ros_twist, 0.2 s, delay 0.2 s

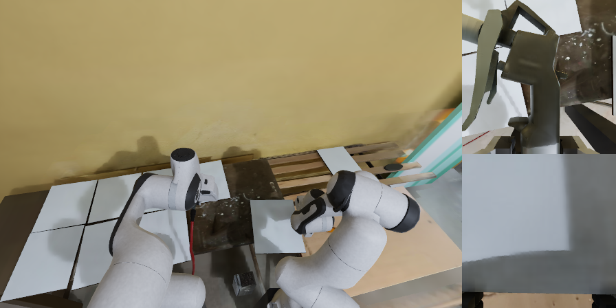R 374 -366 13, -1 1 -100, 100 2 -1, 78. L 299 172 353, 0 0 -100, 1 -100 0, 31. Camera -110 48 1088, 67 -3 -74, -1 -100 3

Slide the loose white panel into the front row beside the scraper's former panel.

right_twist: {linear: {x: -0.003, y: 0.132, z: -0.001}, angular: {x: 0.00, y: 0.00, z: 0.07}}
right_gripper: {position: 0.078}
left_twist: {linear: {x: 0.000, y: 0.000, z: 0.000}, angular: {x: 0.00, y: 0.00, z: 0.00}}
left_gripper: {position: 0.000}
